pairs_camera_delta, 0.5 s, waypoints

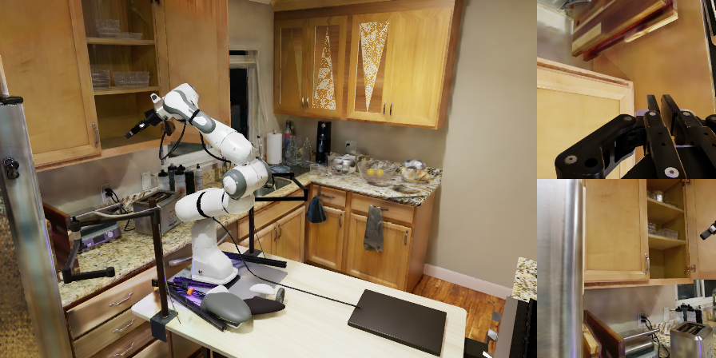R -602 -189 1590, -82 56 8, 10 28 -96, 7. Camera 959, 0 -95 -31

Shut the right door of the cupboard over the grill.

position x=+119 y=-60 z=+123 rotation rx=+1.8 ry=+13.1 rz=-2.7 grip=-6
